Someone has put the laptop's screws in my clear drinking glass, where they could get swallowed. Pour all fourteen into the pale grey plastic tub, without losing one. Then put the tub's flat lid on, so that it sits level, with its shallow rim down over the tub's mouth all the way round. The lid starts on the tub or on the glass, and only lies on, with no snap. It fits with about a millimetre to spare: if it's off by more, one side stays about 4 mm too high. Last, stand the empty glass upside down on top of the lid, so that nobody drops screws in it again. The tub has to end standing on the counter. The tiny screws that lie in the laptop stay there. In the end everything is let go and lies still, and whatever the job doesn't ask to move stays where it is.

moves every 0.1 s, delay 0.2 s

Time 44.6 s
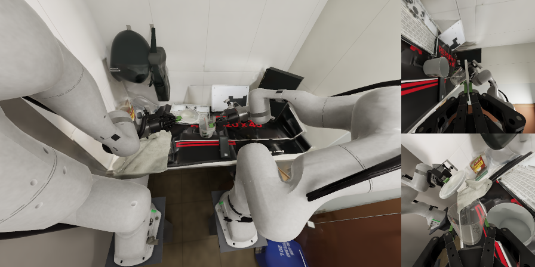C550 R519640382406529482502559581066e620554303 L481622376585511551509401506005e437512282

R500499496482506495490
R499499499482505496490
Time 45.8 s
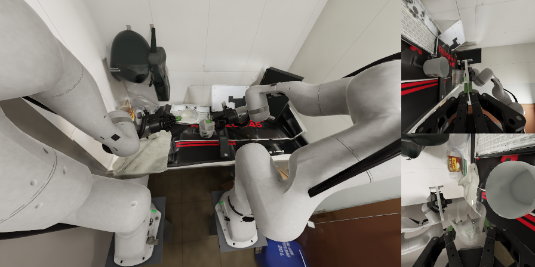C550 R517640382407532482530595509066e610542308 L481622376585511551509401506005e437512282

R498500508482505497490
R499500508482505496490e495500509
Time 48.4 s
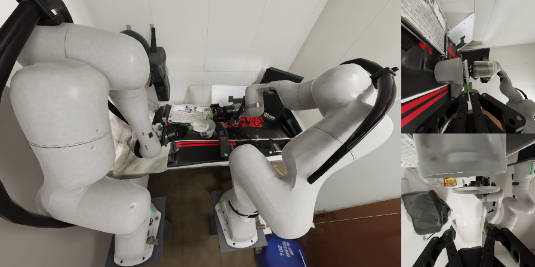C550 R514630399402501480520504402066e607551325 L498649386586506551505400504005e448529321

L509501507501500499495
L513501509
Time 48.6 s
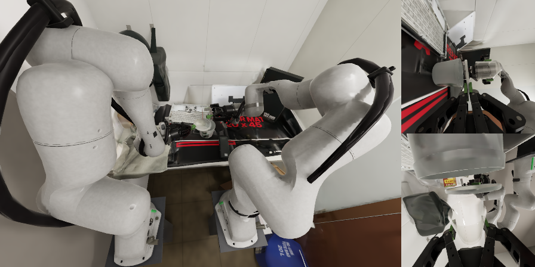C550 R514630399402500480520500402066e606551326 L501650388585506551505400504005e450530321

L511502508
L507502505
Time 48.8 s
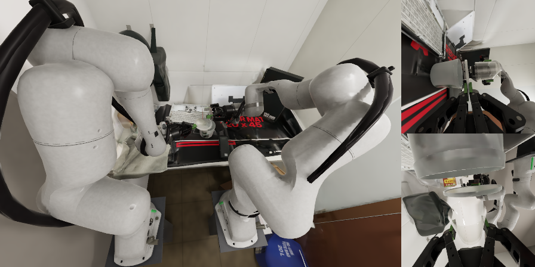C550 R514630399402500480520500402066e606551326 L503650389586505551504400503005e450530322

L506501504
L507501505500499499495
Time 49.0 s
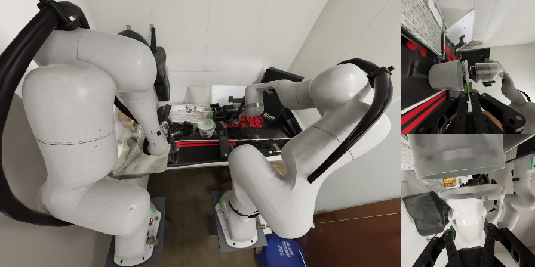C550 R514630399402500480520500402066e606551326 L505650391586505551504400503005e451531322

L507501506
L507502505
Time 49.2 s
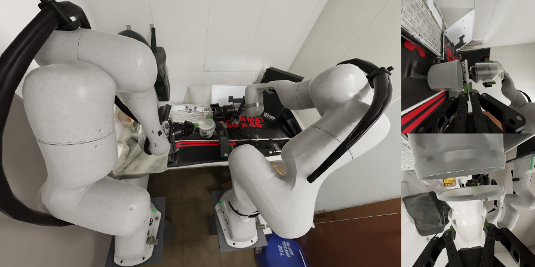C550 R514630399402500480520500402066e606551326 L506650391586505551504400503005e452531322

L504502503
L502501502
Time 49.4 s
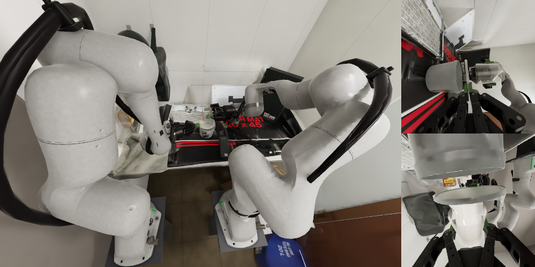C550 R514630399402500480520500402066e606551326 L507650392585505552504400503005e452531323

hold
hold
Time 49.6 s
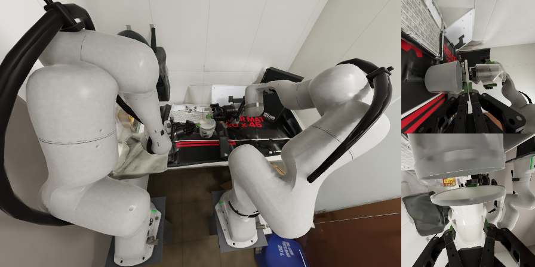C550 R514630399402500480520500402066e606551326 L508650392585505552504400503005e452531323

hold
hold
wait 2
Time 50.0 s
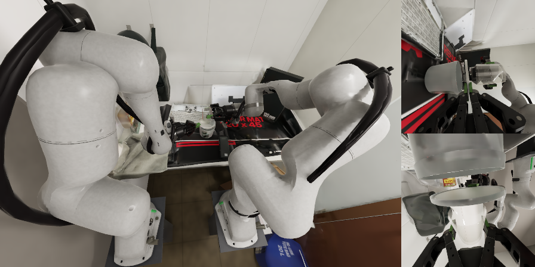C550 R514630399402500480520500402066e606551326 L508650393585505552504400503005e452532323

hold
hold
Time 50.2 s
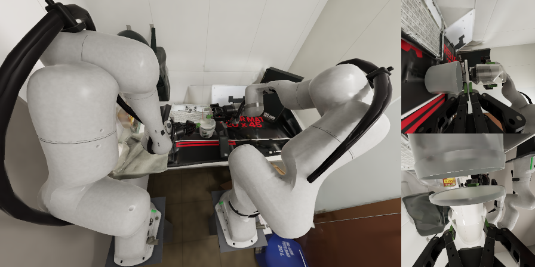C550 R514630399402500480520500402066e606551326 L508650393585505552504400503005e452532323

L500508500
L499516501
L499516501
L500509501
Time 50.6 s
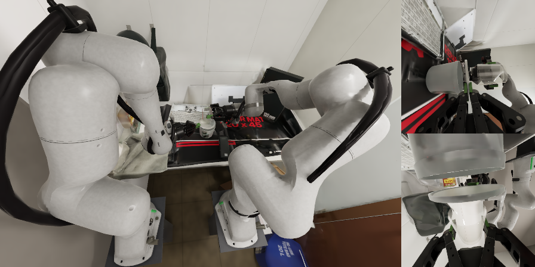C550 R514630399402500480520500402066e606551326 L508652393585505552504400503005e453533324

L501502500
L500502499
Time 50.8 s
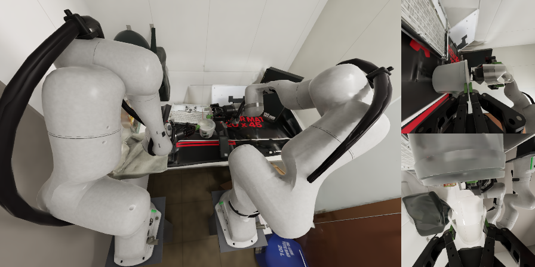C550 R514630399402500480520500402066e606551326 L508655393585505552504400503005e453536327

L500502500
hold
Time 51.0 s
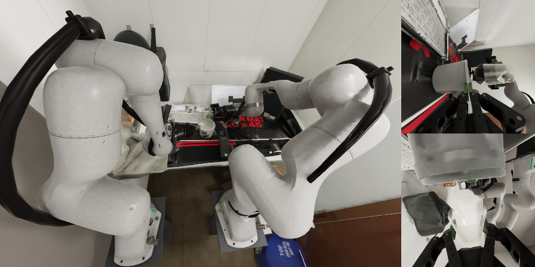C550 R514630399402500480520500402066e606551326 L508655393585505552503400503005e453536328

L499501500500501500515
L499501499500501500515
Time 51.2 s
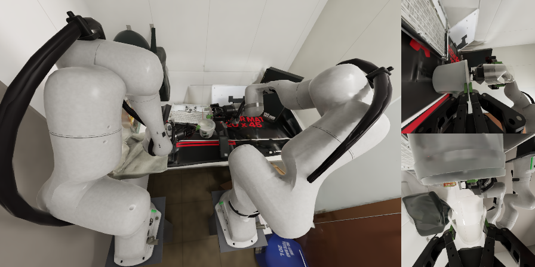C550 R514630399402500480520500402066e606551326 L508656393585504552503400503005e453536328

L498501498500500500514
L497500498
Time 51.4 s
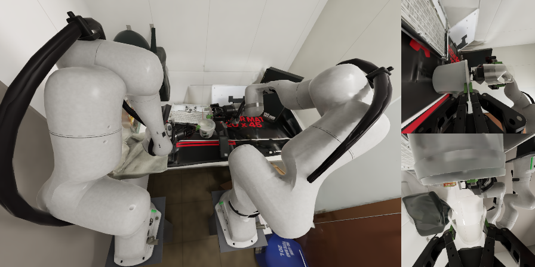C550 R514630399402500480520500402066e606551326 L508656393586504552503400503011e453536328

L492499495
L488498493
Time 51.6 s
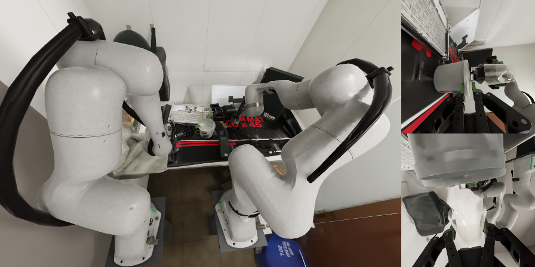C550 R514630399402500480520500402066e606551326 L507656393586505552503400503020e453537328

L493494494
L501491498
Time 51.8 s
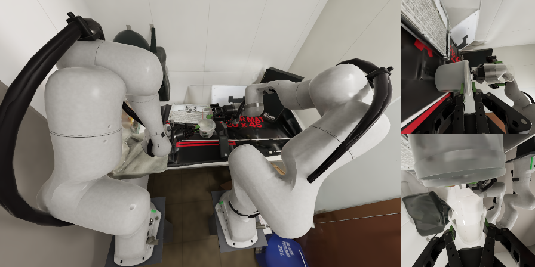C550 R514630399402500480520500402066e606551326 L506657392585505552504400503020e452537328

L508493502
L507498503
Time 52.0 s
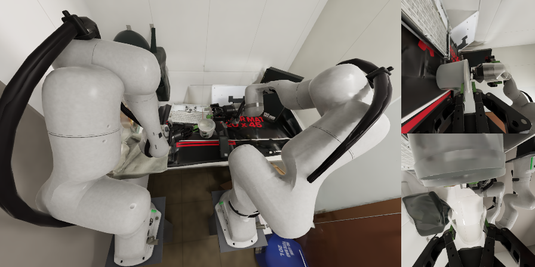C550 R514630399402500480520500402066e606551326 L504655391585504552503400503020e451536328

L506500503
L506500504
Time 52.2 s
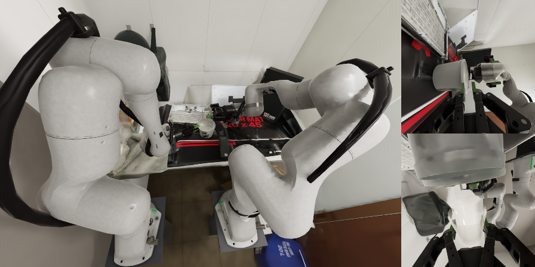C550 R514630399402500480520500402066e606551326 L506654391585504552503400503020e452535327

L505500503
L505500503
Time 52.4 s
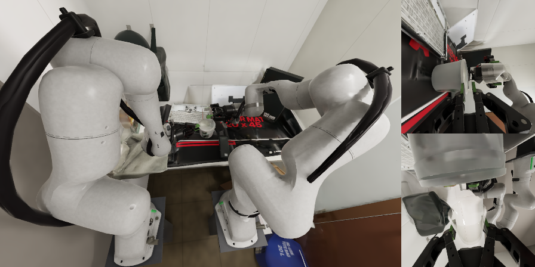C550 R514630399402500480520500402066e606551326 L507654392585504552503400503020e452535327

L503500502
L502500501
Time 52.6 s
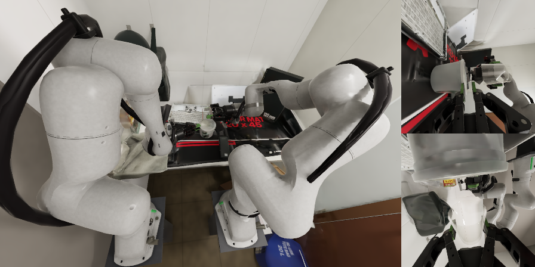C550 R514630399402500480520500402066e606551326 L508654393585504552503400503020e453535327

L496501497500500500540
L490500494500500500540
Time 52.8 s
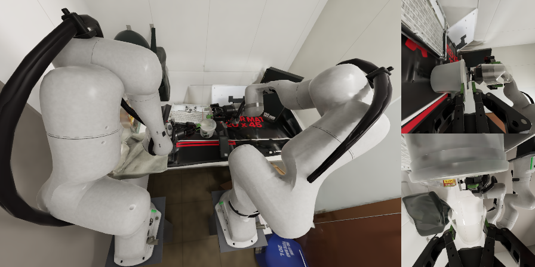C550 R514630399402500480520500402066e606551326 L509654393585504552503400503020e453535327

L481491488500501499540
L476482485500501499540
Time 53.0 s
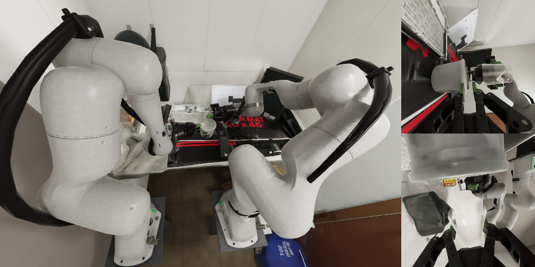C550 R514630399402500480520500402066e606551326 L508655392585505552503400503028e452535327

L470474481500500500540
L468472478500500500536
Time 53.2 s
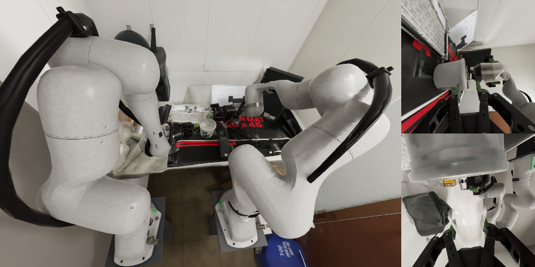C550 R514630399402500480520500402066e606551326 L504653390585504552503400503047e450534325

L480483485500501500526
L494494495500501500517
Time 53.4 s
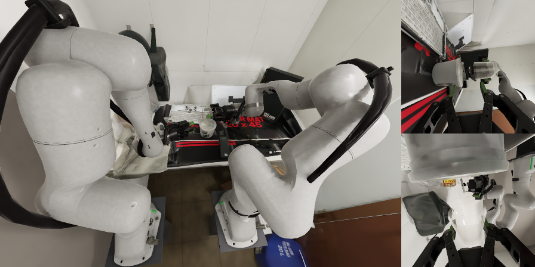C550 R514630399402500480520500402066e606551326 L497648387585504552503400503066e447529321

L504502501500501500507
L503501501
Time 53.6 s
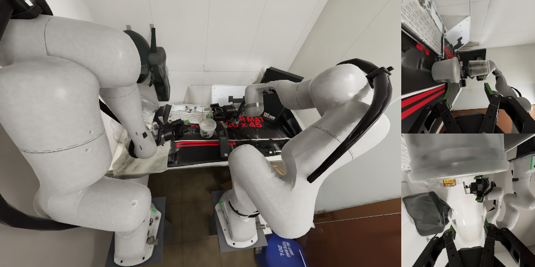C550 R514630399402500480520500402066e606551326 L493645384585504552503400503084e445526317

hold
hold
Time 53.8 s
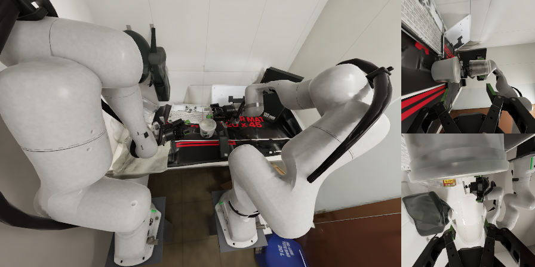C550 R514630399402500480520500402066e606551326 L494645384586504551503400503087e445527318

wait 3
R500507500
R500514500
R499519500
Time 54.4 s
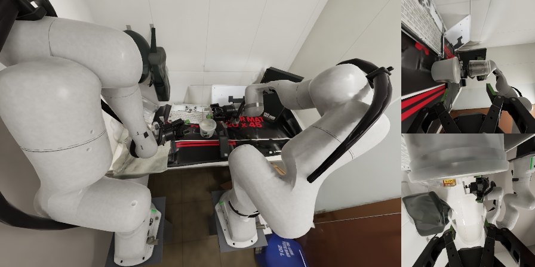C550 R514630399402500479521500402066e607552326 L494645384586504551503400503087e445527318

R499518501
R500517501
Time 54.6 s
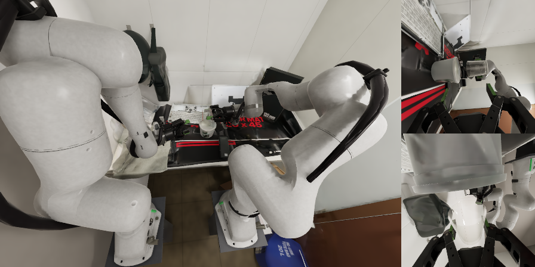C550 R514634399402500479521500402066e607554327 L494645384586504551503400503087e445526318

R500517501
R500514500
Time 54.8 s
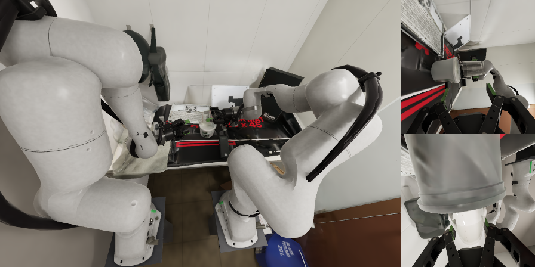C550 R514637399402500479521500402066e608556329 L494645384586504551503400503087e445526318

R499510500
R501506501
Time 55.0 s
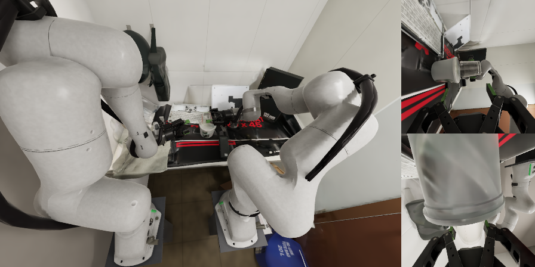C550 R514641399402500479521500402066e608558330 L494645384586504551503400503087e445526318

R501505501e504505499
R502504501e505506498
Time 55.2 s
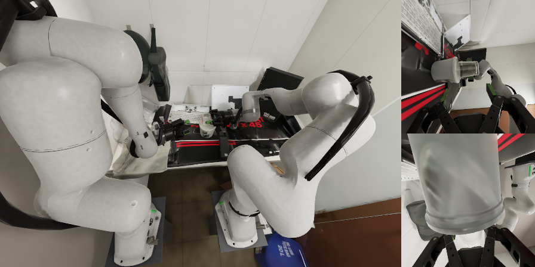C550 R514642399402500479521500402066e608560330 L494645384586504551503400503087e445526318

R502503501
R503503501
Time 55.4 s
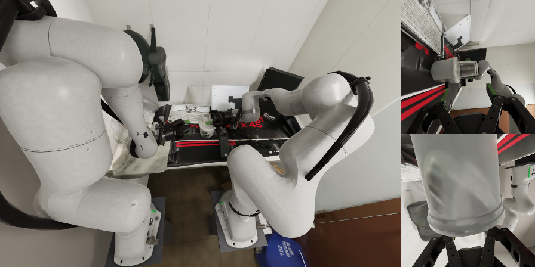C550 R514643399402500479521500402066e609561331 L494645384586504551503400503087e445526318

R503503501
R503503500
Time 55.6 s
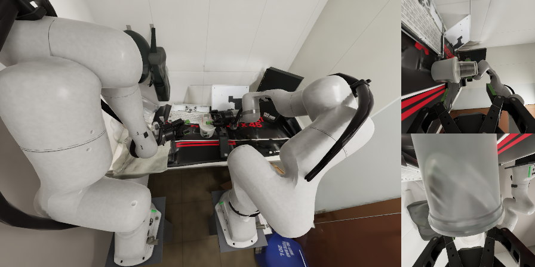C550 R514643399402499479521500402066e609562330 L494645384586504551503400503087e445526318

R502503500
R502503500501501499523
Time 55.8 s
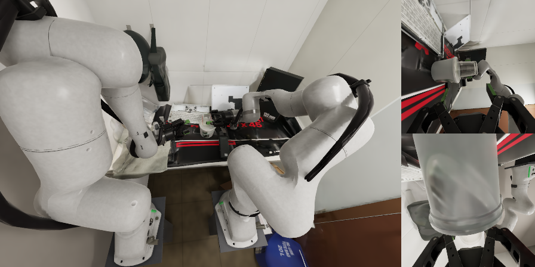C550 R515643400402499479521500402066e609562330 L494645384586504551503400503087e445526318

R501503500501501499523
R501503500500501499523
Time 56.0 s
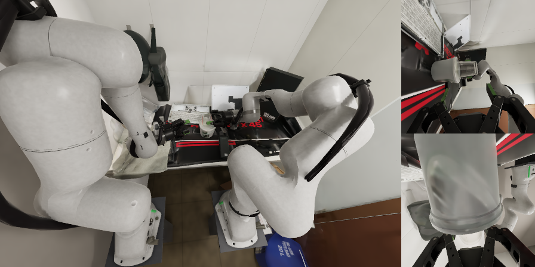C550 R515643400402499479521500402066e610562330 L494645384586504551503400503087e445526318

R500500499500500500515
R506496501500500500506
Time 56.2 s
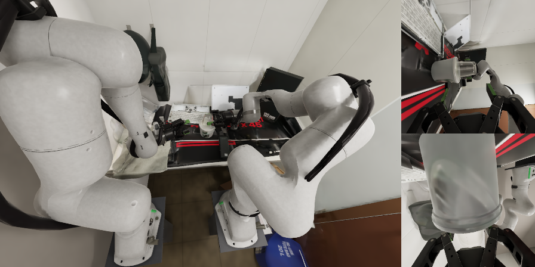C550 R515644400402500480520500402077e610562330 L494645384586504551503400503087e445526318

R511492503
R523483504
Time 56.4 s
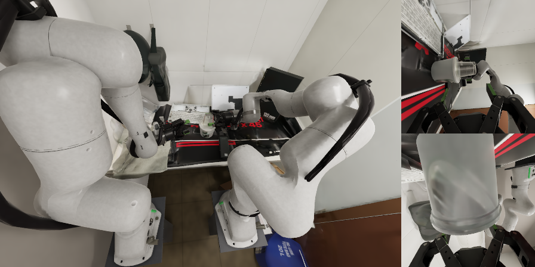C550 R515644400402500480520500402088e610562330 L494645384586504551503400503087e445526318

R531478505
R539473507
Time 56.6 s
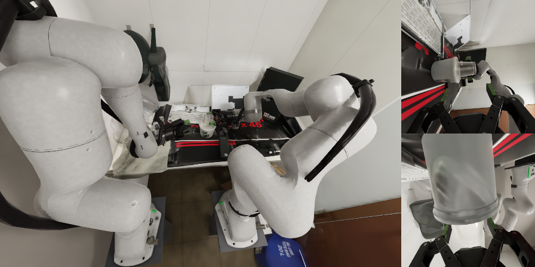C550 R518642400402500480520500402088e610560329 L494645384586504551503400503087e445526318

R541472507
R523484504e507500491
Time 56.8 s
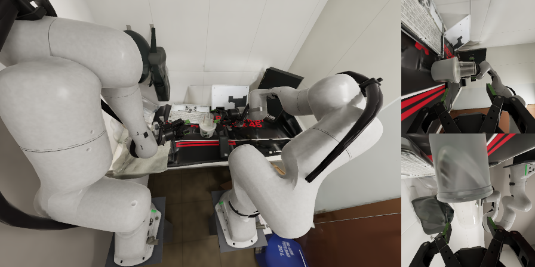C550 R525637402402500480520500402088e611558326 L494645384586504551503400503087e445526318

R506495501e505504496
R494503500
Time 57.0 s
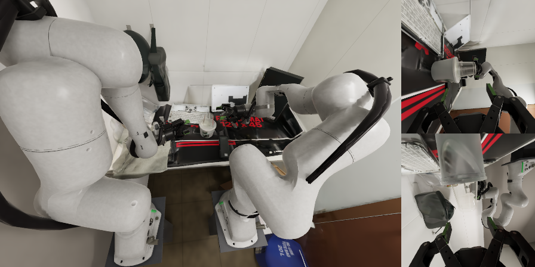C550 R533632403402500480520500402088e612557324 L494645384586504551503400503087e445526318

R498502501
hold
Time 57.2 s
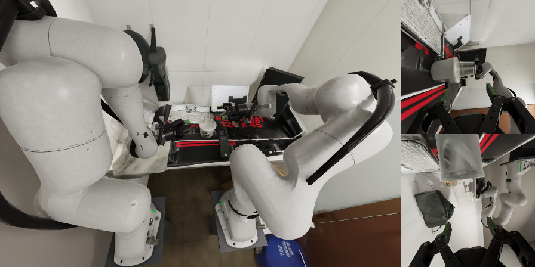C550 R533632403402500480520500402088e613557323 L494645384586504551503400503087e445526318

hold
hold
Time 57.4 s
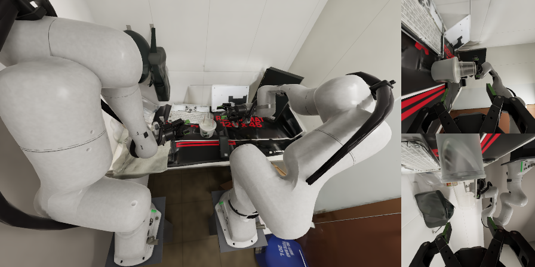C550 R533632403402500480520500402088e613558323 L494645384586504551503400503087e445526318

hold
hold
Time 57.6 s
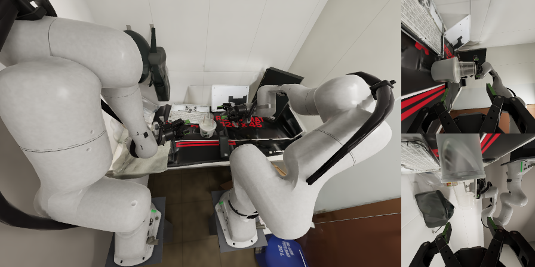C550 R533632403402500480520500402088e613558323 L494645384586504551503400503087e445526318

hold
hold
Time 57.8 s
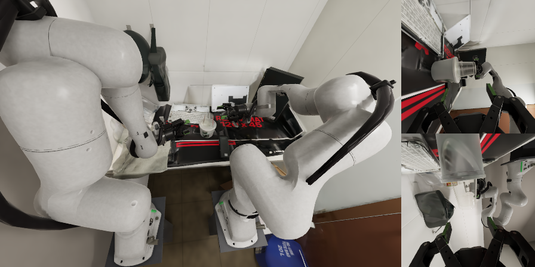C550 R533632403402500480520500402088e613558323 L494645384586504551503400503087e445526318

hold
hold
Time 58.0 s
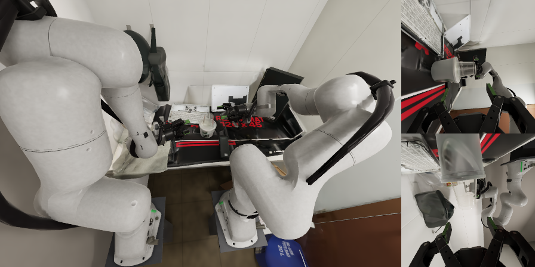C550 R533632403402500480520500402088e613558323 L494645384586504551503400503087e445526318

hold
hold
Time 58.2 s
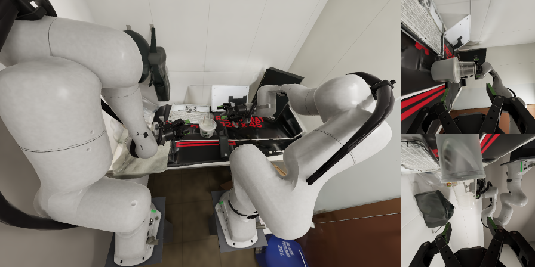C550 R533632403402500480520500402088e613558323 L494645384586504551503400503087e445526318

hold
hold
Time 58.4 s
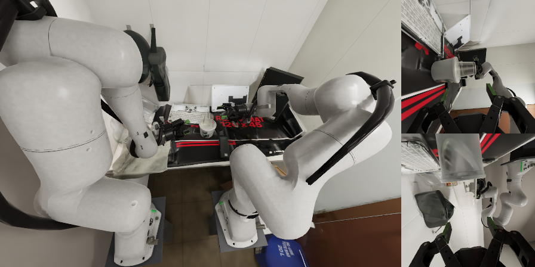C550 R533632403402500480520500402088e613558323 L494645384586504551503400503087e445526318

hold
hold
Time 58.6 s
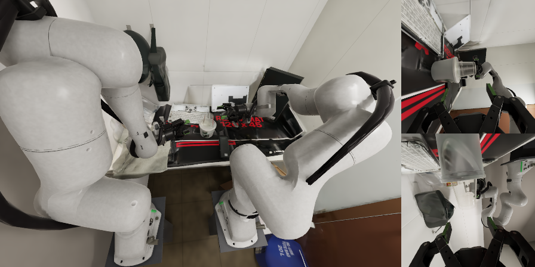C550 R533632403402500480520500402088e613558323 L494645384586504551503400503087e445526318

done
